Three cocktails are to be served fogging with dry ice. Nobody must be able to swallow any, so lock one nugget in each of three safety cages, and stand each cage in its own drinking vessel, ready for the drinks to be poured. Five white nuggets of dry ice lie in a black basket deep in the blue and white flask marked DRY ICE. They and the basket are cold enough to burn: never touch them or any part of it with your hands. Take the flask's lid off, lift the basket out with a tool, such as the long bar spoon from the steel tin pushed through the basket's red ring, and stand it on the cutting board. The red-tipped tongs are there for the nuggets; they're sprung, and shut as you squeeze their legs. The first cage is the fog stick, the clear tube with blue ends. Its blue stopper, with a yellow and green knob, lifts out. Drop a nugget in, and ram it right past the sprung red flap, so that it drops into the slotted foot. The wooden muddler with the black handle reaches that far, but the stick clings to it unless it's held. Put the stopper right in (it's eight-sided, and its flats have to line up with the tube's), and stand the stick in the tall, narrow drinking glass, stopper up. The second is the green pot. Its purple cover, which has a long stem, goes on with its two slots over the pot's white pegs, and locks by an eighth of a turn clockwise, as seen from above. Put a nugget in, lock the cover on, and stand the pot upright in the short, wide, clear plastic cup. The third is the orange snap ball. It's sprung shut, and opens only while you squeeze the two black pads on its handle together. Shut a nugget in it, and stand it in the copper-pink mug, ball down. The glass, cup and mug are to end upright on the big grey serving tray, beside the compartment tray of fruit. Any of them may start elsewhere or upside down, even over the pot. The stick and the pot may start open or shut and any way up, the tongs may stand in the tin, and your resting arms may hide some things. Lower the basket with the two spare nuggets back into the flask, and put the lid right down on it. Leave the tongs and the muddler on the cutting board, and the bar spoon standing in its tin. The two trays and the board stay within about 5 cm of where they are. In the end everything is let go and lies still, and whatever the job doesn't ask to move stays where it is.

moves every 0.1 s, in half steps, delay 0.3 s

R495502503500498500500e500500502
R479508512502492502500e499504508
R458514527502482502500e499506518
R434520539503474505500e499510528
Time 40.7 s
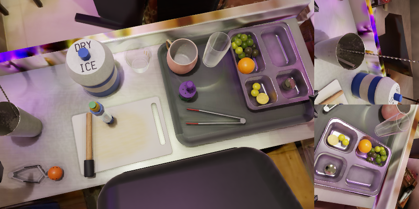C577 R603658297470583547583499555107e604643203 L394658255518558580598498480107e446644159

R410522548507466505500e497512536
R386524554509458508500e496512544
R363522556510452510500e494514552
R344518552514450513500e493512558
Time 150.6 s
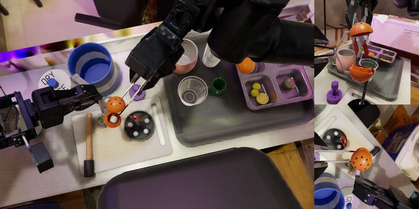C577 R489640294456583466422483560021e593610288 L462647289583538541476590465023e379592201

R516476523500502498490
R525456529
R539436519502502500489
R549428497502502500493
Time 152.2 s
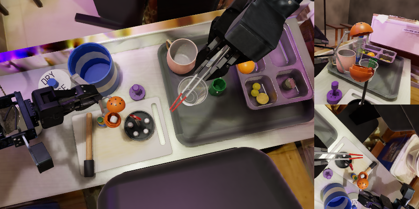C577 R520610289456584467423483561015e618592277 L462647289583538541476590465023e379592201

L500500500500500500516
hold
hold
hold
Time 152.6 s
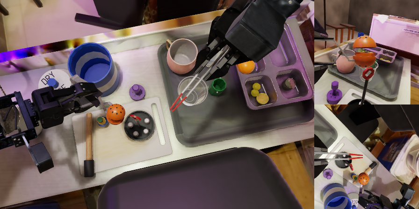C577 R520610289456584467423483561015e618592277 L462647289583538541476590465045e379592201

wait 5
L511490506505504505500e501504508
L539462521520516514500e503512527
L566428539536528523500e505522548
L572404550546528527500e509526559
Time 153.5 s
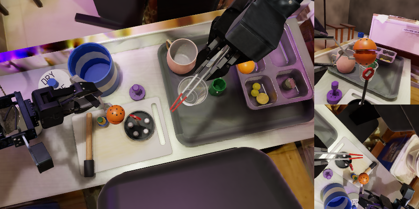C577 R520610289456584467423483561014e618592277 L462647289583539540474590466046e380593203

L562400548547522523500e511524551
L541426532534512514500e508516534
L518466512515504505500e504508513
L504492501
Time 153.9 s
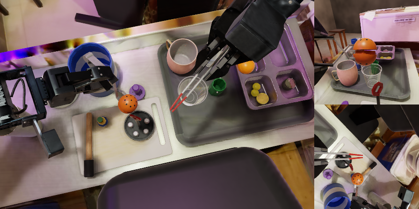C577 R520610289456584467423483561014e618592277 L474631298582544538453588498046e381596210

hold
hold
hold
L504502503e501504504
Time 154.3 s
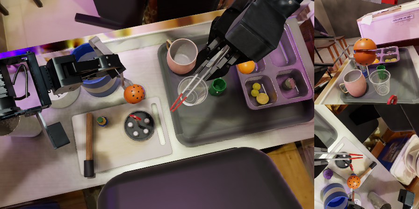C577 R520610289456584467423483561014e618592277 L476627299581543539451587505046e382598213

L508508510506504503500e504508513
L517518519511506506500e509514528
L525524529517508509500e513520539
L534530537520512512500e519524550
L545534543524516515500e525526562
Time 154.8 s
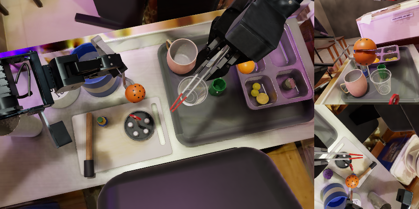C577 R520610289456584467423483561014e618592277 L478629301581544539449586509046e383600217

L553540544529518520500e532526569
L561540546531520522500e537524572
L569540547532522522500e545520575
L572540548536524525500e551514579
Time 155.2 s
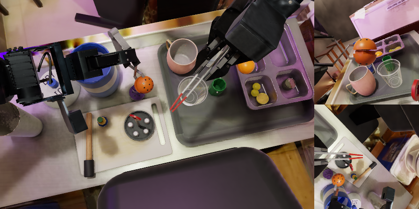C577 R520610289456584467423483561014e618592277 L486637310579546539441575530046e388604228

L575538546536524527500e555508577
L577534545536524527500e558504574
L576530541536526527500e560500570
L571524536534524527500e560496562
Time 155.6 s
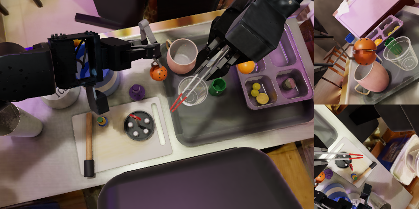C577 R520610289456584467423483561014e618592277 L499645320577551539436552557046e397608242

L563520532532522526500e555492555
L556516527528520524500e550490546
L545512523523516519500e542490536
L534506516516512513500e532492526
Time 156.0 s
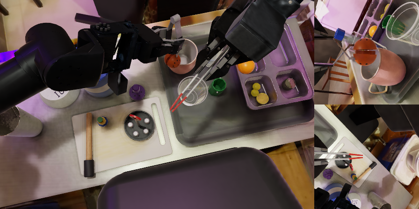C577 R520610289456584467423483561014e618592277 L514651328573555540440522577046e408608254

L519504510509506508500e519494516
L507502505503502505500e509496508
hold
hold
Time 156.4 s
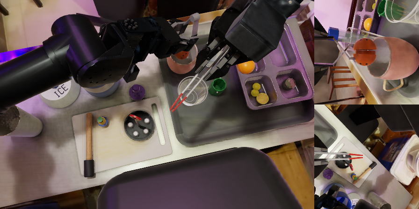C577 R520610289456584467423483561014e618592277 L521652331571557541446507584046e415607260

hold
hold
hold
hold
hold
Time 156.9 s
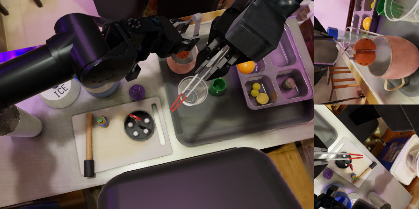C577 R520610289456584467423483561014e618592277 L521652331570558541446506584046e416606261

L502508502
L503514505
L504524501
L503532496
L501536496
L503530496
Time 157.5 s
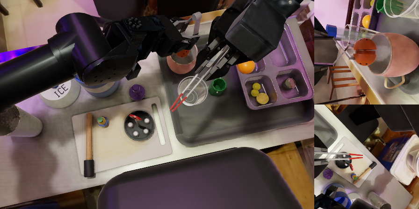C577 R520610289456584467423483561014e618592277 L521654333570558542446505584046e416607261

L503530496
L503532496
L501536494
L501534494
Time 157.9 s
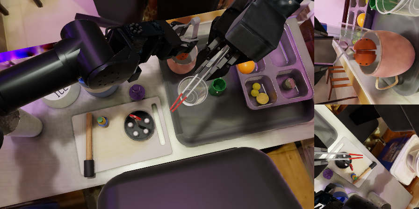C577 R520610289456584467423483561014e618592277 L521660333570558542446505584046e417610260

L503522494
L503522496
L503526496
L501536496
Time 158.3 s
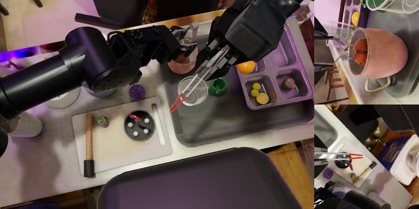C577 R520610289456584467423483561014e618592277 L521665332570558542446506584046e418612260

L503536494
L503522494
L501522494
L503526496
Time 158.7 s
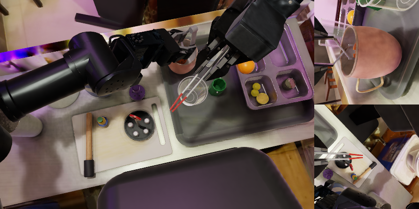C577 R520610289456584467423483561014e618592277 L521671333570558542446505584046e419614259

L501524494
L503512494
hold
L503502496500502498523
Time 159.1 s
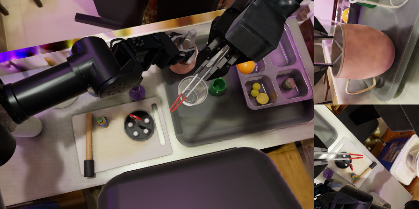C577 R520610289456584467423483561014e618592277 L521675332570558542446506584046e420616259

L503502496500502498523
L501504496500500500515
L499504496
L499504496
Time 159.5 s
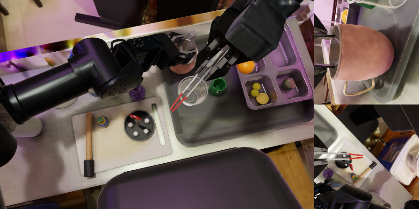C577 R520610289456584467423483561014e618592277 L521674333571557541446505584065e420616259

L499504496
L499504496
L492492490
L482478487
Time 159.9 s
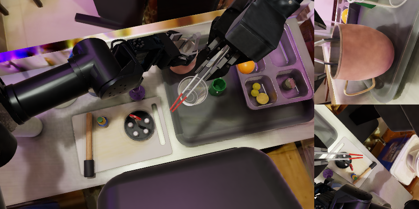C577 R520610289456584467423483561014e618592277 L521674333570557542446505584068e420616259

L472456485
L464440483
L474436487
L483440493
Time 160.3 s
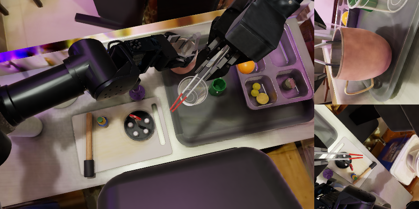C577 R520610289456584467423483561014e618592277 L518671330570558541446506584068e416614257

L494462497
L498486502
hold
hold
